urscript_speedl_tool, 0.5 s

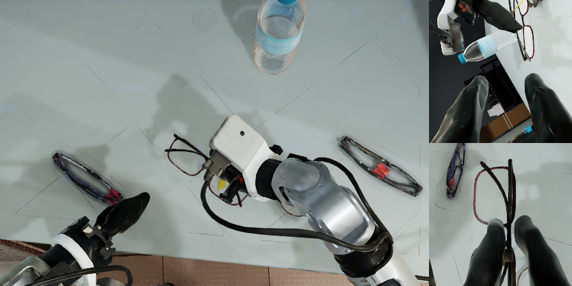R -3 753 201, -68 62 38, 55 10 83, 7. L -95 677 124, 64 38 67, -49 87 -2, 30. Camera 847, 0 96 29, 100 0 0

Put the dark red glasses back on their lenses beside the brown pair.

speedl(in_tool([-0.056, 0.006, 0.052, -0.21, -0.19, 0.08]), a=5) # right
rq_move(255) # right
speedl(in_tool([0.000, 0.002, 0.001, -0.02, 0.00, 0.01]), a=5) # left
rq_move(1) # left
